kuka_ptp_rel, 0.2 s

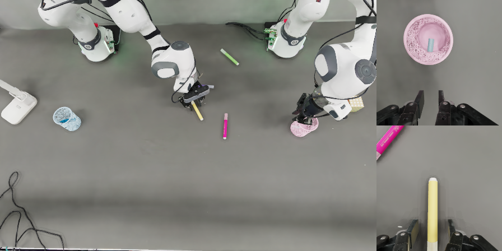R joints 59 36 -3 -116 -40 166 70, 350 26 18, 31 15 -94, 44 -90 0, 45. L joints 75 -8 -80 -140 -24 136 -71, 466 452 162, -3 -14 -99, 99 -11 -2, 23. Camera 832 34 1057, -34 -4 -94, -1 100 -4

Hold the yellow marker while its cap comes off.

R: PTP_REL {A1 0.05, A2 -0.12, A3 0.01, A4 -0.08, A5 0.06, A6 -0.16, A7 -0.02}
R: GRIP(5.2)
L: PTP_REL {A1 -0.97, A2 0.29, A3 -0.01, A4 0.07, A5 -1.79, A6 0.07, A7 -1.02}
L: GRIP(28.1)
